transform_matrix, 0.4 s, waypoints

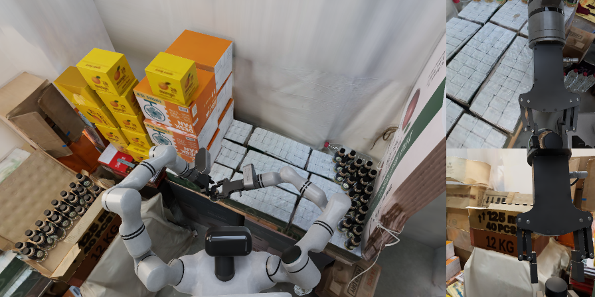R 338 33 212, 0 92 -39, 100 0 0, 34. L 336 50 251, 0 -47 -88, -100 0 0, 46. Camera -141 -12 1303, 54 1 -84, -3 -100 -2
right matrix: 0.004 1.000 -0.002 0.338 0.389 0.000 0.921 0.033 0.921 -0.005 -0.389 0.212; gripper: 0.034
left matrix: 0.001 -1.000 0.002 0.336 -0.882 -0.002 -0.470 0.050 0.470 -0.001 -0.882 0.251; gripper: 0.046

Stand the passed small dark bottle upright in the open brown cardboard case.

right matrix: 0.004 1.000 -0.003 0.338 0.390 0.001 0.921 0.033 0.921 -0.005 -0.390 0.212; gripper: 0.000
left matrix: 0.000 -1.000 0.004 0.336 -0.882 -0.001 -0.471 0.044 0.471 -0.003 -0.882 0.239
